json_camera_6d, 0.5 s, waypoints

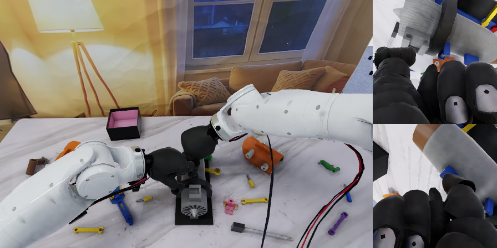R 18 93 681, 0 46 89, 100 5 -2, 17, tips -51 -117 188, -41 -141 197, -50 -116 104, -25 -109 113, -14 -106 108. L -1 153 591, 52 75 41, 51 -66 55, 27, tips -21 120 208, -8 144 208, -23 116 122, -2 109 119, 11 106 111. Camera 703, -2 -71 -70
{"right": {"position": [0.018, 0.093, 0.681], "rotation": [0.054, -0.885, 0.463, 0.999, 0.050, -0.021], "gripper": 0.017, "thumb": [-0.051, -0.117, 0.188], "index": [-0.041, -0.141, 0.197], "middle": [-0.050, -0.116, 0.104], "ring": [-0.025, -0.109, 0.113], "little": [-0.014, -0.106, 0.108]}, "left": {"position": [-0.001, 0.153, 0.591], "rotation": [-0.680, 0.077, 0.729, 0.513, -0.661, 0.549], "gripper": 0.027, "thumb": [-0.021, 0.120, 0.208], "index": [-0.008, 0.144, 0.208], "middle": [-0.023, 0.116, 0.122], "ring": [-0.002, 0.109, 0.119], "little": [0.011, 0.106, 0.111]}}

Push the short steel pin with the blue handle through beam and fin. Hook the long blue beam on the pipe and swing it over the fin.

{"right": {"position": [0.065, 0.049, 0.658], "rotation": [0.166, -0.891, 0.422, 0.986, 0.161, -0.048], "gripper": 0.026, "thumb": [-0.054, -0.114, 0.189], "index": [-0.043, -0.145, 0.199], "middle": [-0.050, -0.116, 0.104], "ring": [-0.025, -0.109, 0.113], "little": [-0.014, -0.106, 0.108]}, "left": {"position": [-0.048, 0.165, 0.594], "rotation": [-0.716, -0.118, 0.688, 0.585, -0.639, 0.499], "gripper": 0.036, "thumb": [-0.023, 0.117, 0.209], "index": [-0.010, 0.148, 0.210], "middle": [-0.023, 0.116, 0.122], "ring": [-0.002, 0.109, 0.119], "little": [0.011, 0.106, 0.111]}}
